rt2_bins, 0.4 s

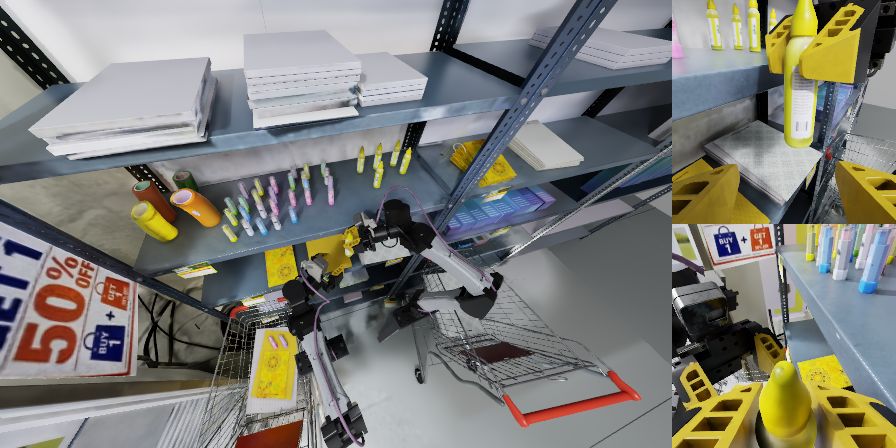R 234 33 404, 22 95 -24, 97 -24 -3, 27. L 209 88 344, 45 -89 2, -89 -45 8, 61. Camera -81 194 970, 56 -22 -80, -37 -93 0

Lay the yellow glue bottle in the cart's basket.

0 128 128 129 129 128 127 202 129 129 128 128 129 129 89
